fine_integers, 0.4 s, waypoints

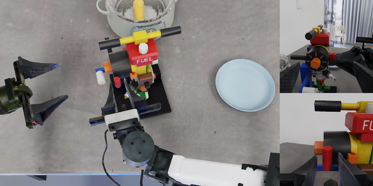R 300 52 263, 98 22 1, 22 -98 0, 30. L 285 182 317, 33 -94 2, -95 -33 1, 80. Camera 2 6 878, 41 -1 -91, -2 -100 0
29971,5158,26305,-20968,-2310,-21091,2968,28496,18170,31652,14358,-10110,14543,8000

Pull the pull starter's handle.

26780,4562,26373,-20954,-2345,-21122,3106,28505,18171,31651,14358,-10110,14546,8015
